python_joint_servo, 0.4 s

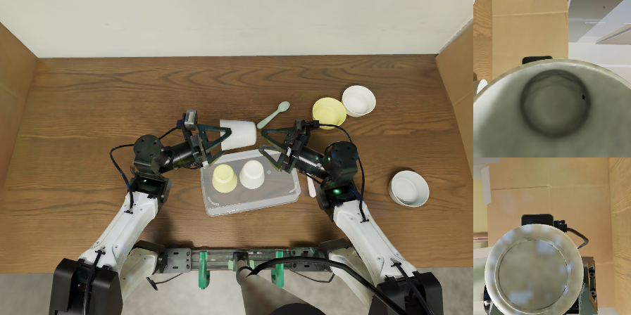R joints 12 64 28 33 -53 90, 285 -58 280, 44 90 -3, -6 -1 -100, 86. L joints -15 70 33 37 56 -91, 288 35 293, 35 -94 -1, 3 -1 100, 75. Camera 33 15 910, 32 0 -95, -1 -100 0
right.servo_j([0.204, 1.115, 0.494, 0.582, -0.925, 1.563])
right.gripper.move(0.086)
left.servo_j([-0.255, 1.217, 0.581, 0.647, 0.978, -1.584])
left.gripper.move(0.075)

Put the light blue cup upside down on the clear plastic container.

right.servo_j([0.401, 1.183, 0.564, 0.603, -0.693, 1.553])
right.gripper.move(0.087)
left.servo_j([-0.251, 1.223, 0.583, 0.651, 0.983, -1.583])
left.gripper.move(0.035)
